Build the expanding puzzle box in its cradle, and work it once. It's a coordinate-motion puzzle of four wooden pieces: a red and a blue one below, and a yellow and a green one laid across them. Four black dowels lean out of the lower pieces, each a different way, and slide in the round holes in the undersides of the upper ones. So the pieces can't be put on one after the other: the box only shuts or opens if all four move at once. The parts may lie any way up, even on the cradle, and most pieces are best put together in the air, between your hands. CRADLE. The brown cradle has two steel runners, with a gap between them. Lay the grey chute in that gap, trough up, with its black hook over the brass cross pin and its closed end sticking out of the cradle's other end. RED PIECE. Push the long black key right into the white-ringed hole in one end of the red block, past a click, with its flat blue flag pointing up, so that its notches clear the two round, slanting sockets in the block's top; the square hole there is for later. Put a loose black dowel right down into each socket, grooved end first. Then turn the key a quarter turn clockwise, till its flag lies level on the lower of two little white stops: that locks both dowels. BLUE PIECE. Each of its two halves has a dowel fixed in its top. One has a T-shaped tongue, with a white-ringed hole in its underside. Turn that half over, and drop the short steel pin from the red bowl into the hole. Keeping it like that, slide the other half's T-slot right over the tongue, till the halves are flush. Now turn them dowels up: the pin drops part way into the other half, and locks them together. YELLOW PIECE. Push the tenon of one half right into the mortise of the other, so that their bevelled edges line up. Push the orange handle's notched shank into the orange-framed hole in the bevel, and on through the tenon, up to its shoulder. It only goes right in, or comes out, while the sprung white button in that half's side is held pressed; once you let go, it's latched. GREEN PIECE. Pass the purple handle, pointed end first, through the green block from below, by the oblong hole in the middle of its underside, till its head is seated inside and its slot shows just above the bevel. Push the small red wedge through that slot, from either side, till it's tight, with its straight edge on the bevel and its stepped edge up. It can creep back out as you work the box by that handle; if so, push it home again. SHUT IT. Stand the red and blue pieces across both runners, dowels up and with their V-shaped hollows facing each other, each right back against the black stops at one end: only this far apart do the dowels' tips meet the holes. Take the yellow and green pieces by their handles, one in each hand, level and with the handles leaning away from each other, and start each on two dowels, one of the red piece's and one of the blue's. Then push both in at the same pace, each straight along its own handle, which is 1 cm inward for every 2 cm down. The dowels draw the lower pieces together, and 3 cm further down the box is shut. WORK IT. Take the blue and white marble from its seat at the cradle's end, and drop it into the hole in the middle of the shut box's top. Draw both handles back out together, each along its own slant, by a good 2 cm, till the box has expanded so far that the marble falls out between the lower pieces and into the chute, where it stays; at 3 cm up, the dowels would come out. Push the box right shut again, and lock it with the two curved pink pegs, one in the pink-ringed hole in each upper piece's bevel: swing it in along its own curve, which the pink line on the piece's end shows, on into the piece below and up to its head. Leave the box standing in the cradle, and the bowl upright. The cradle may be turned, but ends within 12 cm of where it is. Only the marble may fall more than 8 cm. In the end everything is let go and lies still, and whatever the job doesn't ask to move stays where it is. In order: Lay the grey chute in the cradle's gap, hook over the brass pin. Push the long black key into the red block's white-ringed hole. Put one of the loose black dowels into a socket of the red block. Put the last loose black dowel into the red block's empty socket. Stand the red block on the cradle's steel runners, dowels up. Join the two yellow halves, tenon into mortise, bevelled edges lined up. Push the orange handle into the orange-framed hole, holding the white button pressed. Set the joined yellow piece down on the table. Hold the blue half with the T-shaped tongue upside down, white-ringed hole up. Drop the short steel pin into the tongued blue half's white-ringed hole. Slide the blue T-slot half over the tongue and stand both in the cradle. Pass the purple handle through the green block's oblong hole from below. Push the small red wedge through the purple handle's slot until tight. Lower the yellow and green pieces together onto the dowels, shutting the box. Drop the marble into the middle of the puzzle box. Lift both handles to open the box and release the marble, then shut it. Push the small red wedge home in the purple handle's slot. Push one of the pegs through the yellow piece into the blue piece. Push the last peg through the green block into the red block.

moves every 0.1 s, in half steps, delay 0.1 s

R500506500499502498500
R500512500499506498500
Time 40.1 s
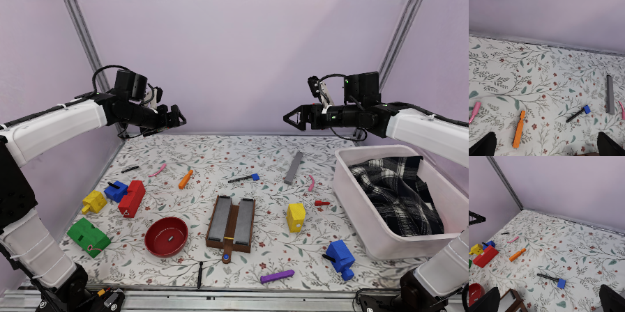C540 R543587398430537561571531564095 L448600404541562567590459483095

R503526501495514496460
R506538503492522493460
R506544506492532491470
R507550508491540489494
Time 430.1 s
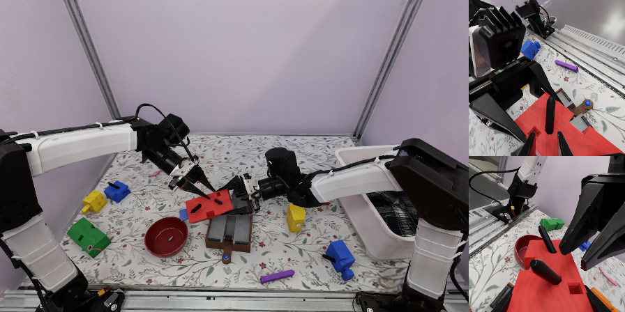C540 R488621342405522480472452583060 L482612345577554466442535426021

R516464505489502509490 L441426485489466481500
R527444508484504513490 L445432483482460480500
R539424508478504517490 L453440490481460478509
R551408508473504522490 L460442495481460478509
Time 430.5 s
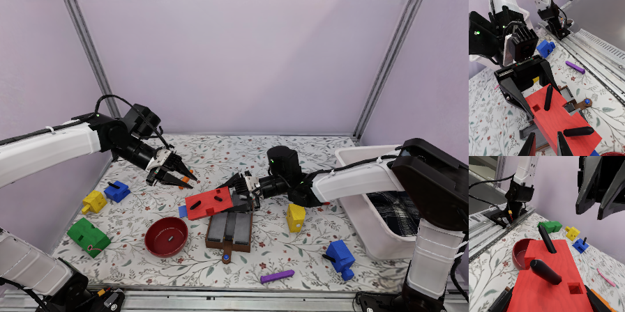C540 R489617343404518481474454585060 L472602344585549481459537417023

R545416507474504519490 L472454499483468482506
R546418504472502520490 L472458499483468482500
R543422503470502519490 L471458502486468483500
R543432503470502517490 L471464502487470484500
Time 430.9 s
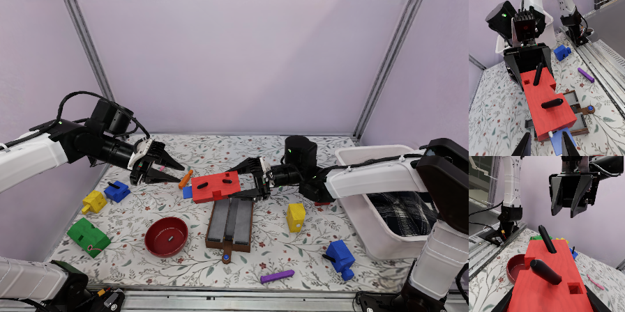C540 R495604345402506483482460590060 L466594343591542495479534409030

R542432506470504517490 L474460503488468484500
R541432507472504516490 L476462506487466484500
R535446506476504514490 L488474511486468487500
R529460507478502510490 L500480516490470490500
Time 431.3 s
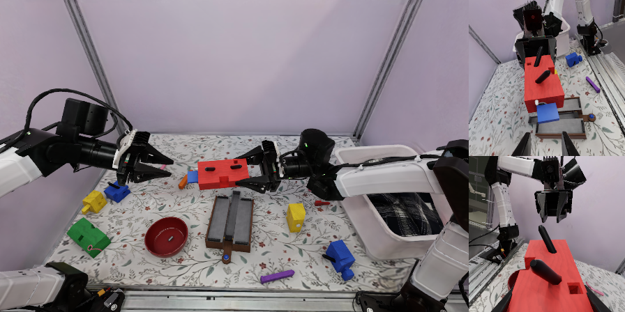C540 R499595346401496484487467594060 L462588341593536505493531405030

R521482504484502504490 L513494520493478492500
R514498504487502501490 L519508522495484496500
R512504505490504499490 L522510520498490497500
R510506506492504498490 L518508520501492497500
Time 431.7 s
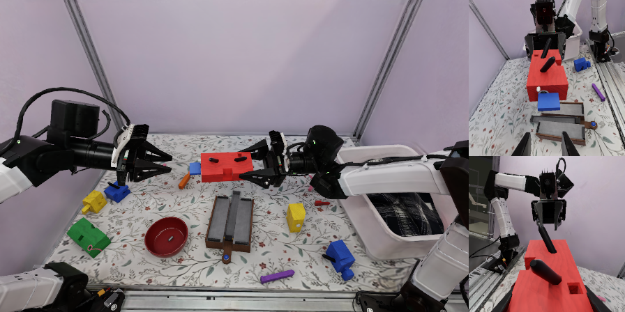C540 R501589346402490484487472595060 L462585342593533514506526404030

R510506506492504498490 L517508518503494498500
R510506506493504499490 L519510517
R510506506493504499490 L515512515
R510506506495504498490 L512512514
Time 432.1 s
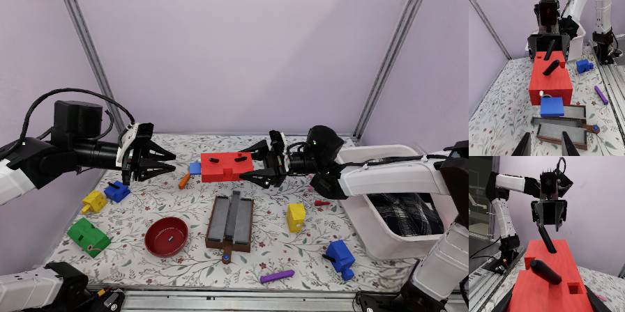C540 R501589346402490484487473595060 L464585343593532516508525404030

R508508507494504497490 L507512512
R508510507494504497490 L506510510
R508510507494504497490 L506510510
R508508507494504497490 L505510509
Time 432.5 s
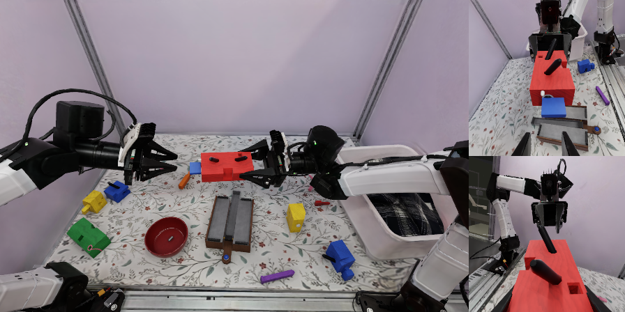C540 R502588346402489484487473595060 L464586343593532517509525404030

R508508507494504497490 L505510509
R508510507494504497490 L505510509
R508510507494504497490 L505510509
R508510507494504497490 L505510509
R508508507494504497490 L505508509
R508510507494504497490 L504504507
R508508507494504497490 L502500503
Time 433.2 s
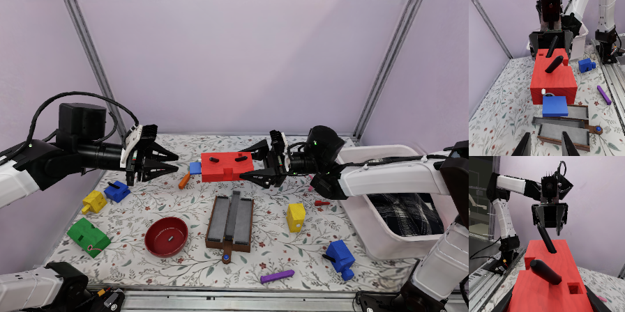C540 R502588346402489484488473595060 L465587344593532517509526404030

R507508505494504497490
R507508505494504497490
R507508505494504497490
R506510506494504497490
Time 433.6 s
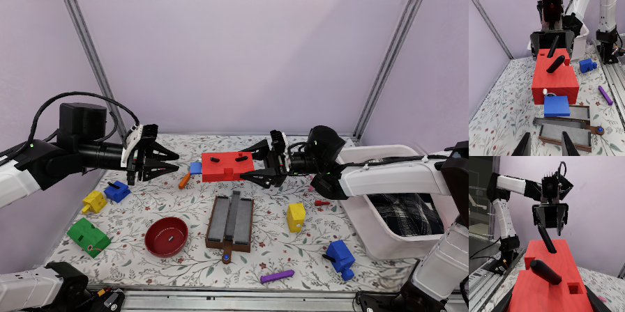C540 R502588346402489484488473595060 L465587344593532518509526404030

R507510508494504497490
R504508507494504497490
R504506507495502498490
R504506507495502498490
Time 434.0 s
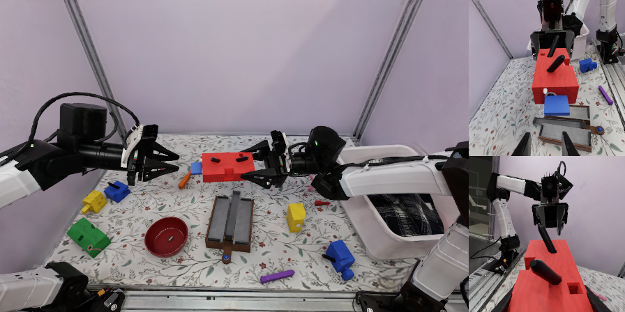C540 R502589346402490485488473596060 L465587344593532518509526404030

R504506507
R503506505
R503506505
R502506503
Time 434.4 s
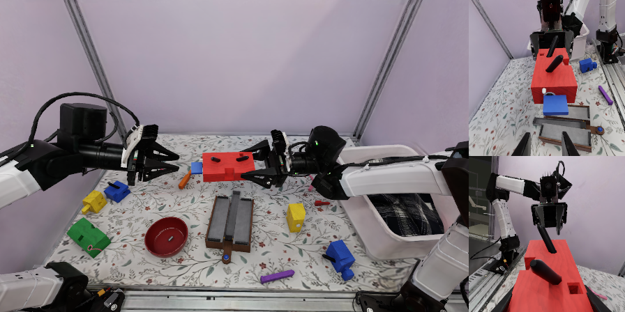C540 R502589346402490485488474596060 L465587344593532518509526404030

R502506503
R502506503
R502506503 L499500498501500497500
R502506503
R502506503
R502504503 L498492497
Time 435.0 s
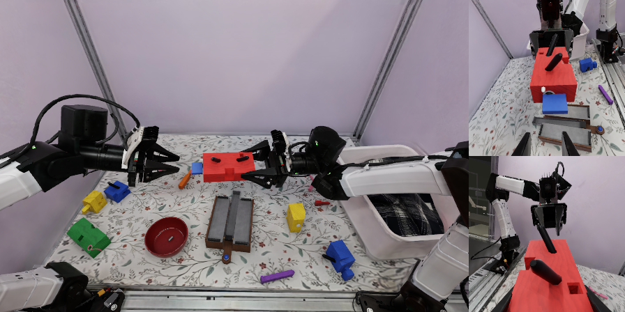C540 R503589346402490485488475596060 L465588344593532518509526404030

L498492497
L498494497
L499496498
hold
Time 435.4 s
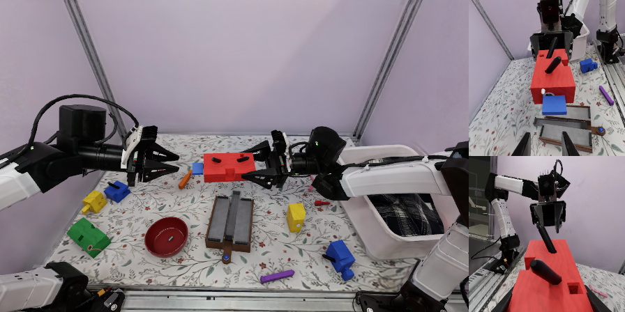C540 R503589347402490485488476596060 L465587344593531518509527404030

hold
hold
R499502503
R499502503500502500490
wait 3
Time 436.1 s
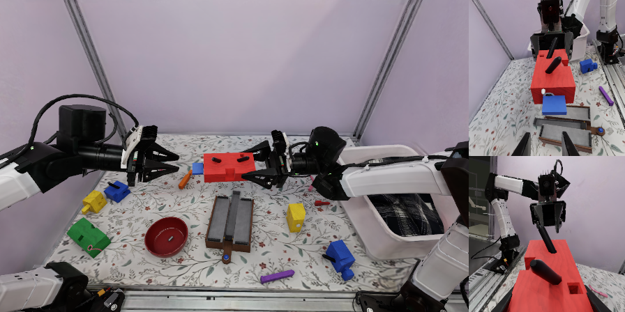C540 R503590347402490486488476596060 L465587344593531518510527404030

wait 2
R496510500498502497490 L495496498
R492518498 L488496500
R488534495497502490490 L486500496497500502500
R484552495494504485490 L485506494496500505500
R481564495492504482490 L500524491491500509540
R477576492488502479490 L513538490487500514540
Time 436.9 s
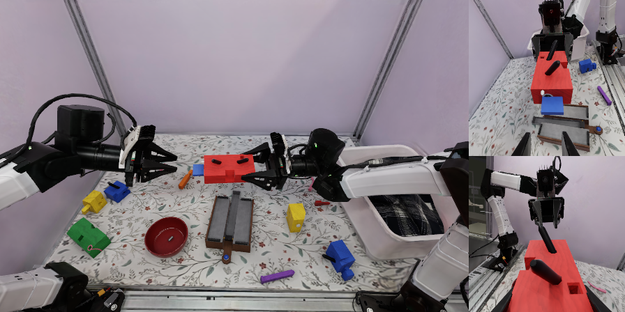C540 R502592347401492488490477597060 L464588344593531518510525404037

R480568493489502481490 L528550493486500517540
R482560496491500484490 L538560499485498518527
R485552497492500486490 L537560509485494518520
R486544496494498490490 L527552515487490514507
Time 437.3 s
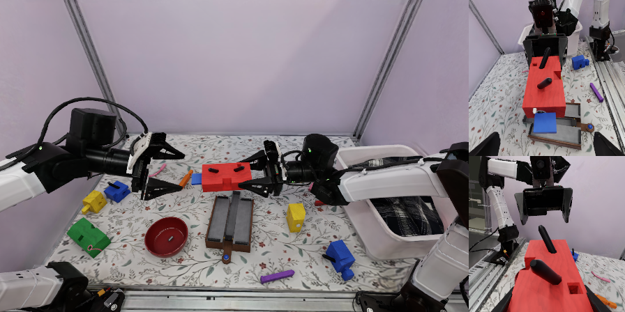C540 R501598347401497490491480598060 L468593341592537513505520402091

R488538495495498491490 L521538518494490510500
R489532492495496491490 L519528517498490508500
R491530491496496493490 L519522514498492505500
R491526491496496493490 L519522514498494505500
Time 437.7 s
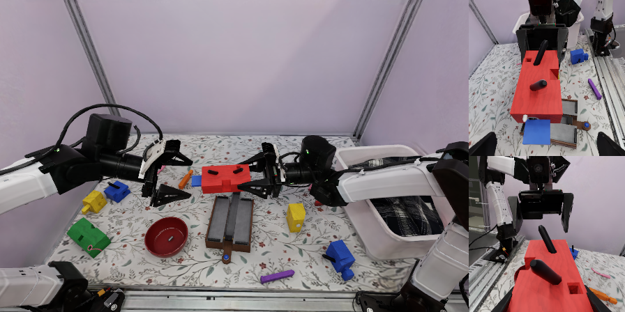C540 R500600347400499491491481598060 L472598342590542512506515401094

R491526491496496493490 L517522514500494504500
R491526491496496493490 L514518513500494504500
R491526491496496493490 L514516513500496504500
R491526491496496493490 L514514513
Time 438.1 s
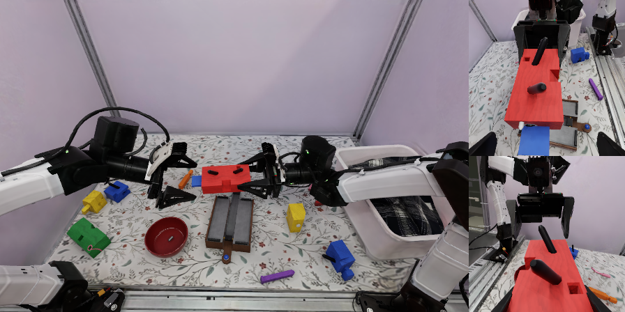C540 R500600347400499491491482598060 L474600342589543513507514401094

R491524491497496495490 L511512512
R491522491497496495490 L509508511
R494516494 L505504509
R498510497 L505504509
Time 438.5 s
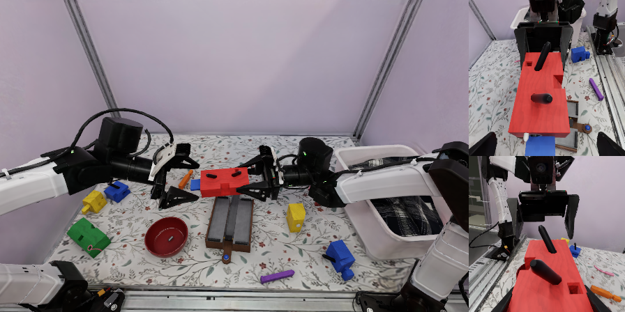C540 R500602346401500490490483598060 L475601343589544512507514401094

R499508498 L504506507
R498506497 L504506507
R498506497 L504506507
R499506498 L502506508
R498506497 L502506508
R498506497 L502506508
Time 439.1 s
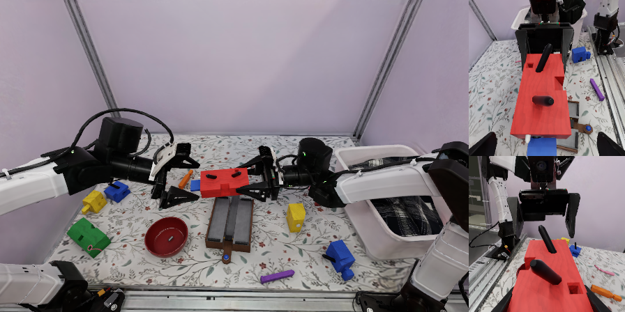C540 R500602346401501490490483598060 L475601343589544513507514401094

R499506498 L503504505
R499506498 L503504505
R498506497 L503504505
R498506497 L501504506
R499506498 L501504506
R499506498 L503504505
R499506498 L502502503
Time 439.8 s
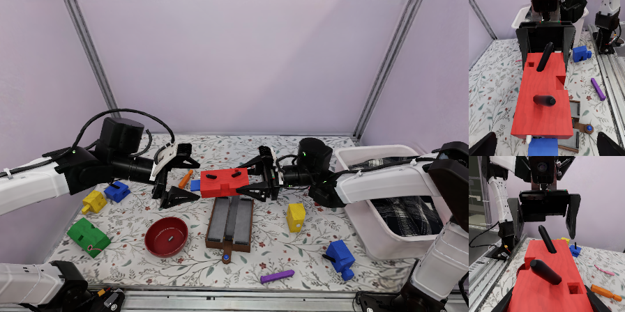C540 R499602346401501490490483598060 L475601343589544513508514401094

R498506497
R498506497
R498506497
R499506498
R499506498
R499506498
R498506497
R498504497
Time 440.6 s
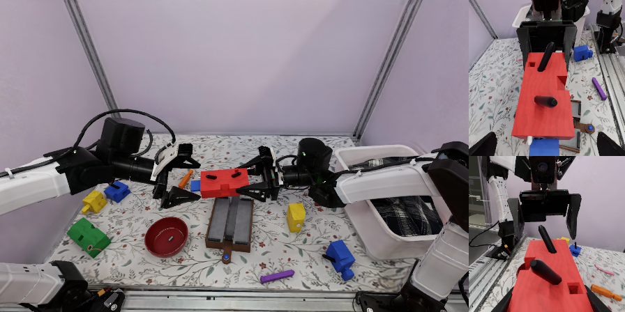C540 R499602346401501490490483598060 L476602344588545514508515401094

R498504497
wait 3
L503500501
L508500502
L516502505
L524502507498502501500
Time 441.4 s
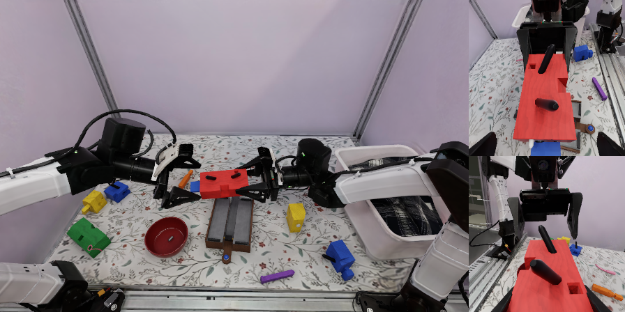C540 R499603346401501490490483598060 L476602344588545514508515401094

L531502510
L535498513
L527486512
L526478513506498494500
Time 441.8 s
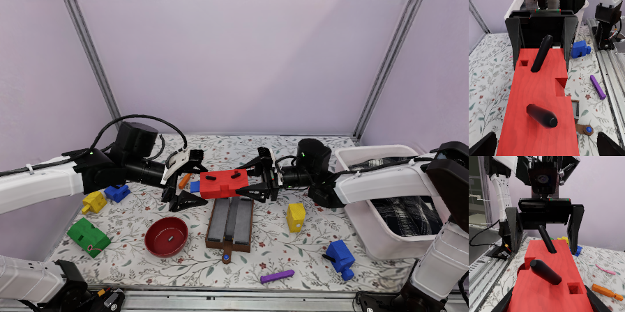C540 R499603346401501490490483598060 L480607344587548510506511401094

L524474514507498492500
L524478514505498493500
L520478512506498494500
L520478512506498494500
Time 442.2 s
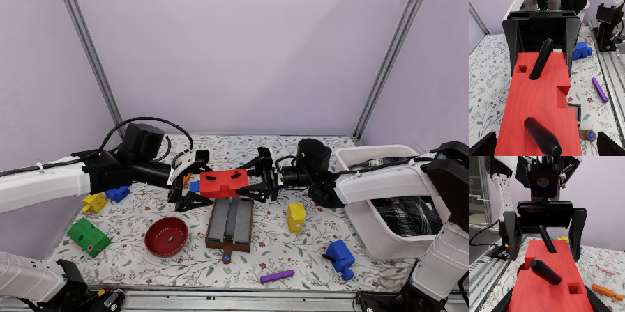C540 R499603346401501490490483598060 L483608344587548511506512401094

L519478510506498494500
L518478511504498495500
L516478512504498495500
L513476511504498495500
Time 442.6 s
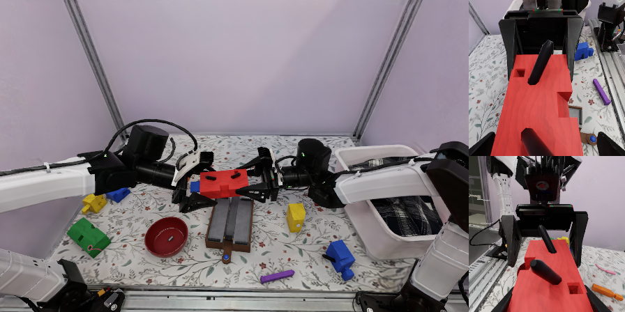C540 R499603346401501490490483598060 L485609345587548511506512401094

L510474510505498493500
L509472509505498493500
L507472508506500494500
L506476506504500495500
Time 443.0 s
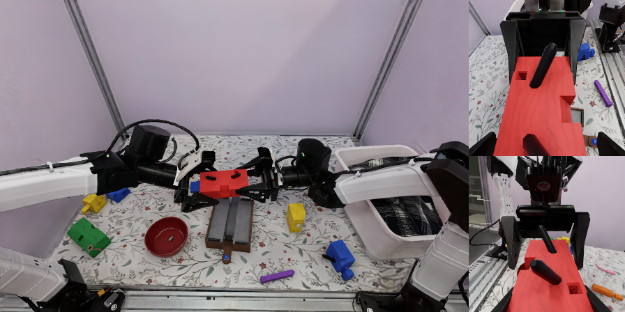C540 R499603346401501490490483598060 L486608345588547512507512401094

L505478504
L506478506
L505478504
L505476504
L505476504
L504478507
L505476504
L505476504
L505476504
L505478504
L505478504
L503478505
L503482505
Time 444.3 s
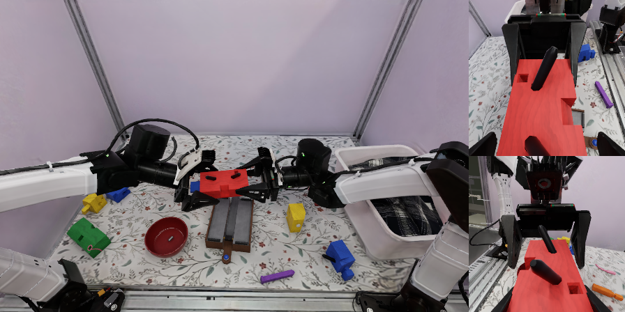C540 R499603346401501490490483598060 L486608345588547512507513401094

L503482505
L502482503
L502482503
L502482503
L503482505
L503484505
L502486503
L501492502
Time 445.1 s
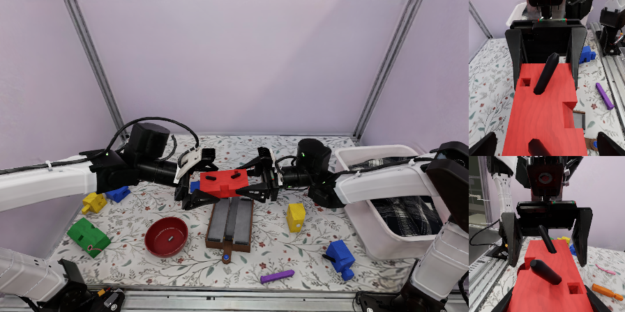C540 R499603346401501490490483598060 L487607346588546512507513401094

L501492502
L501492502
L501492502
L501492502
L501492502
L501492502
L501494502
L500498500500500500460
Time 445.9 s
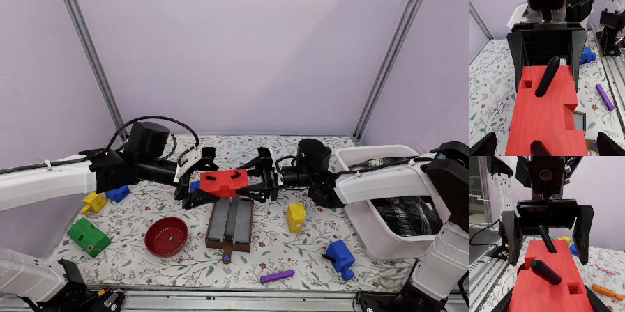C540 R499603346401501490490483598060 L487606346588545513507514401094

L498500501500500500460
L498500501500500500460
L498500501500500500460
L498502501500500500460
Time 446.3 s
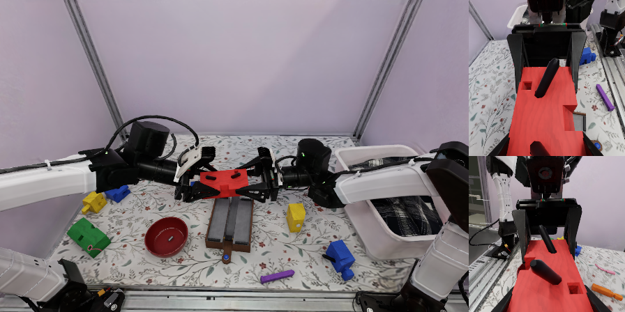C540 R499603346401501490490483598060 L487605346588545512507514401060

L498500501500500500460
hold
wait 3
R500500500500500500515
R500500500500500500515
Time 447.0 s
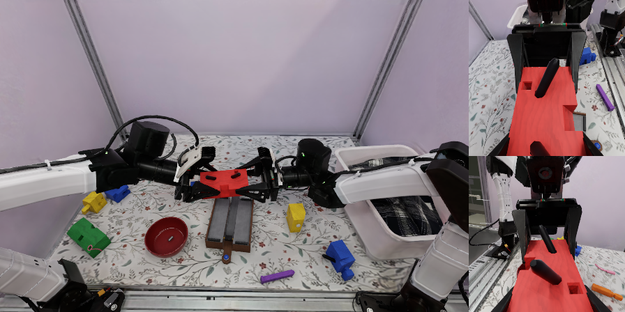C540 R499603346401501490490483598060 L487605346588545512507514401060

R500500500500500500514
hold
L503492501
L503492501
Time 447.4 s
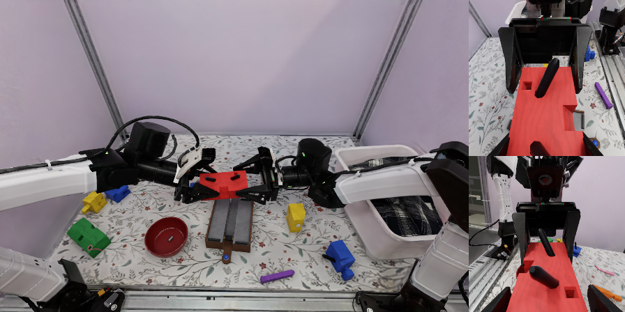C540 R499603346401501490490483598073 L487607346588546512507513401060

L503492501
L503492501
L503492501
L503492501
L502492503
L502492503
L501494502
L503494501
L501496502
L501496502
L501496502
L502496499
L502496499
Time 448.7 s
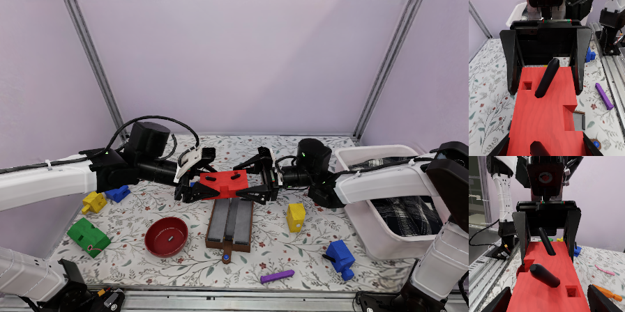C540 R499603346401501490490483598073 L487606346588546512507513401060

hold
L501496502
L501496502
hold
R506498503
R513498507
R524498507
R536498507
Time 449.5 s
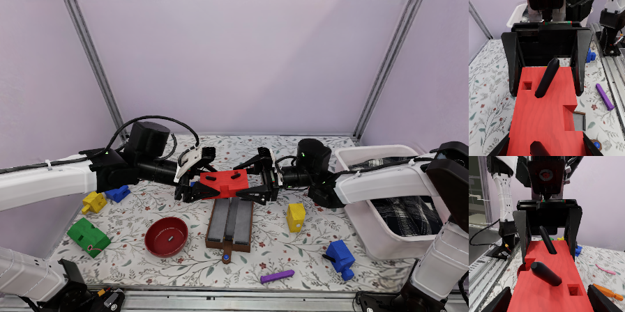C540 R499603346401501490490483598073 L487606346588545512507514401060

R548498508
R557490507
R555482504
R551482501
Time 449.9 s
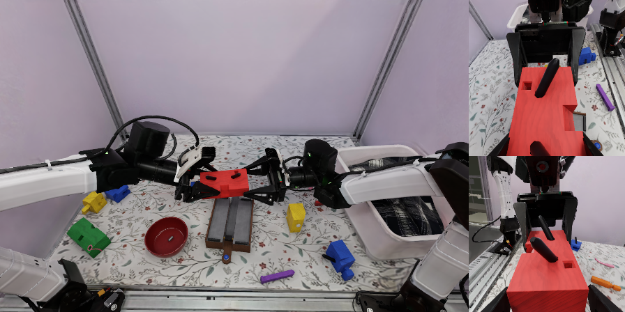C540 R504605347401502490490485598073 L487606346588545512507514401060

R540486498 L498508505
R533490498 L500518512497502499490
R521492497 L505542525494508501490
R515490498 L508566535489514501490
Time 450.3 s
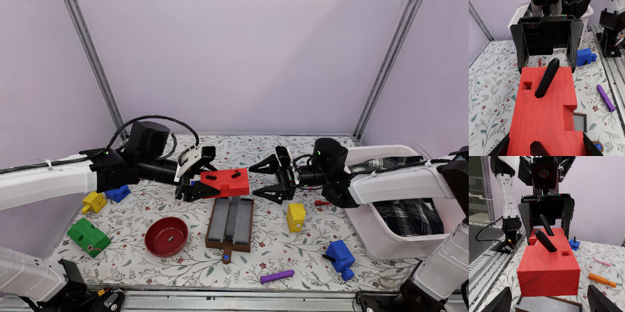C540 R510604348401502490489485598073 L487606347589544512507514401060

R512490500 L510586543486518503490
R512490500 L513586539487522501490
R512490500 L514574533489524497490
R511490503 L517564530492526493490
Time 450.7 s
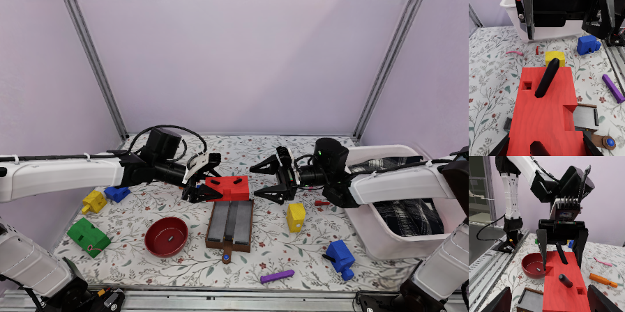C540 R510604347401502489489485598073 L488621354587549505502506400060

R511490503 L519554530494524490490
R511490503 L517544527496524489490
R511490503 L514538517497520490490
R511490503 L510530510498518492490
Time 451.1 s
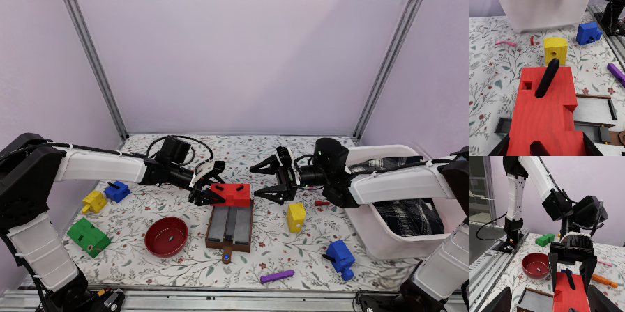C540 R510604347401502489488485598073 L490633360587549496495501400060

R510490501 L509522504498516492490
R506492499 L507518501496514493490
R501496497 L504510500496510493490
L503510496494508494490
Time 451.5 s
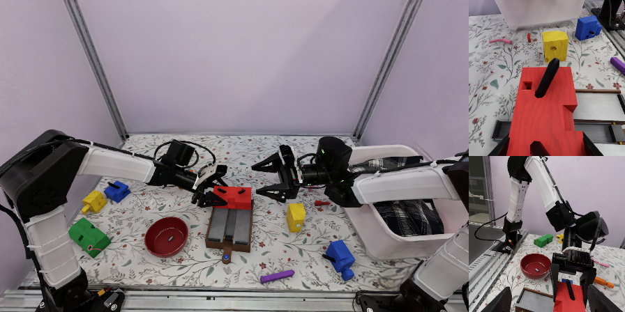C540 R512602348401501489489483598073 L491638362588547492490501400060

L502508495495508496490
L501512493495508496490
L498518492494506497490
L498514492494506497490
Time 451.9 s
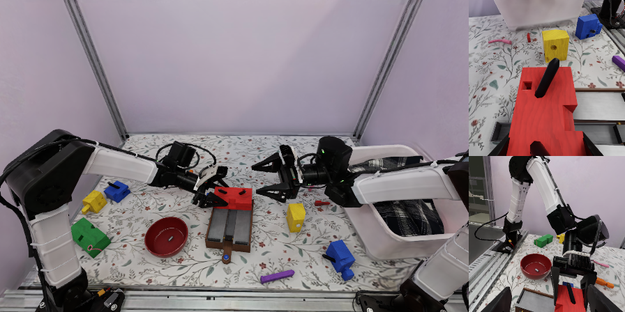C540 R512602348401501489489483598073 L492640363588547491489502401060

L497516490492506498490
L495518487492506498490
L492518486490506499490
L492516486490506499490
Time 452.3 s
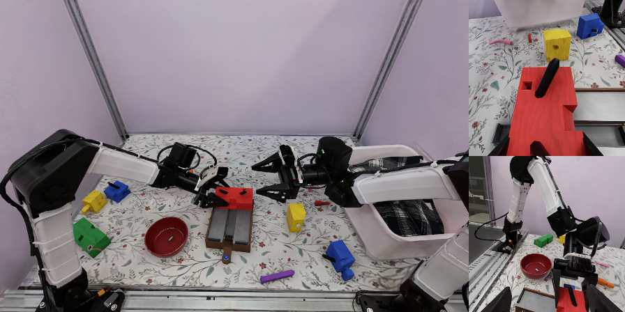C540 R512603348401501489489483598073 L493641364589546492489504401060

L491514484490506499490
L492514482489506501490
L492514482489506501490
L492514482489506501490
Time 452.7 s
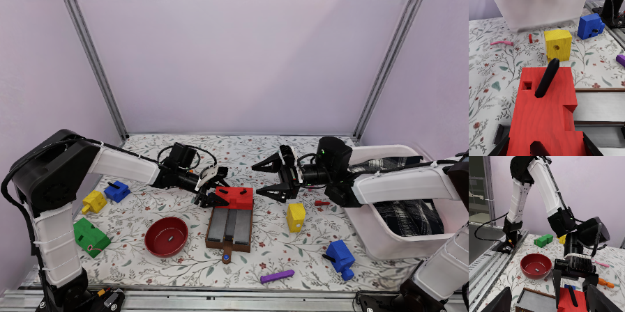C540 R512603348401501489489483598073 L493641364589545492489504401060

L492514482489506501490
L492514482489506501490
L492514482489504501490
L492514482489504501490
L492514482487504501490
L491514480488504502490
L491516480488506502490
L491516480488506502490
L491516480488504502490
L491516480488504502490
L491516480488504502490
L491516480488504502490
L491516480488504502490
L491516480488504502490
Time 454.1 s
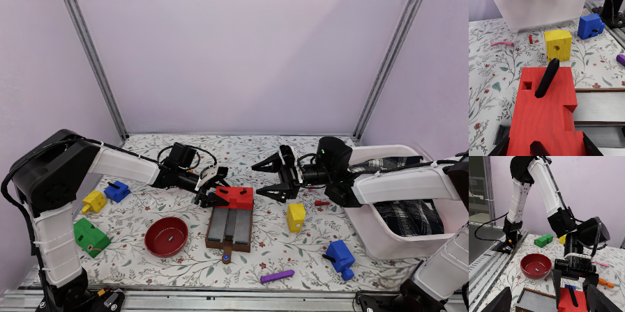C540 R512603348401501489489483598073 L493640364589545492489505401060

L490516483488504502490
L492516486490504503490
L493510492492502502490
L495508496
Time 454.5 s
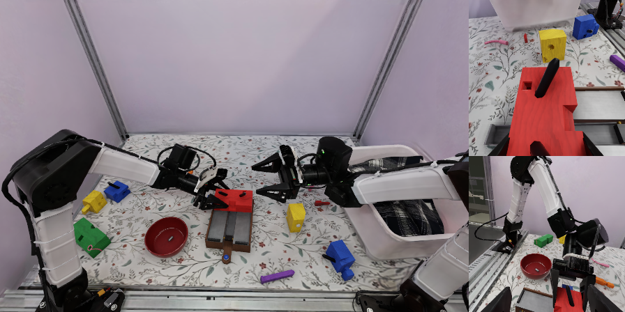C540 R512603348401501489489483598073 L492641362589545489487501401060

L496504497
L497504499
L497504499
L497504499
L497504499
L497504499
L497504499
